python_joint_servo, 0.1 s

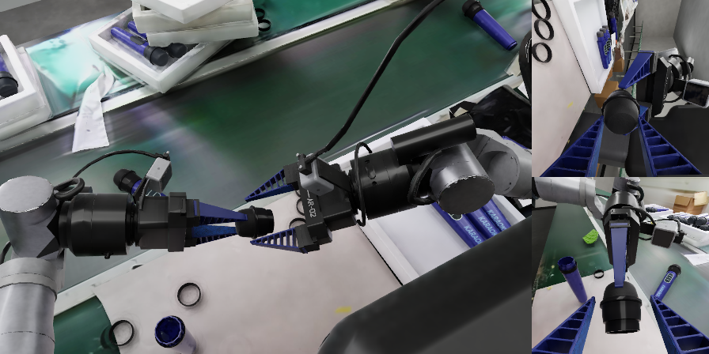R joints -21 -42 43 -126 -55 32 -109, 305 82 216, 31 90 -30, 95 -32 0, 71. L joints -40 44 -29 -59 130 97 106, 310 104 212, -30 -93 -20, -6 -19 98, 43. Camera 76 176 751, 46 -23 -86, -45 -89 0
right.servo_j([-0.367, -0.733, 0.757, -2.201, -0.959, 0.552, -1.903])
right.gripper.move(0.071)
left.servo_j([-0.704, 0.770, -0.512, -1.022, 2.266, 1.700, 1.843])
left.gripper.move(0.043)

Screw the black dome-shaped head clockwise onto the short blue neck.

right.servo_j([-0.326, -0.785, 0.757, -2.239, -0.977, 0.528, -1.916])
right.gripper.move(0.072)
left.servo_j([-0.729, 0.817, -0.516, -0.978, 2.282, 1.741, 1.739])
left.gripper.move(0.000)
